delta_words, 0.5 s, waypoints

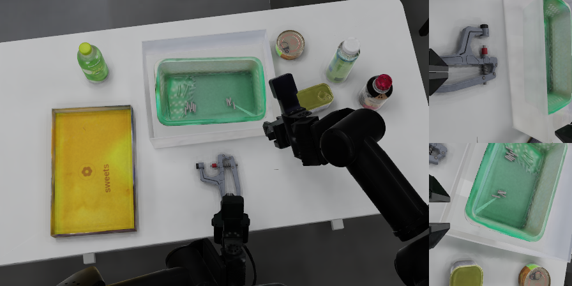R 143 1242 396, -24 88 41, 91 6 40, 26. L 37 1331 229, -1 64 77, 100 0 1, 1. Camera 1368, 0 96 27, 100 0 0

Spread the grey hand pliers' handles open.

R right 70 down 30 near 20 tipnear 7 tipright 5 open 1 L right 2 down 4 ccw 1 close 1
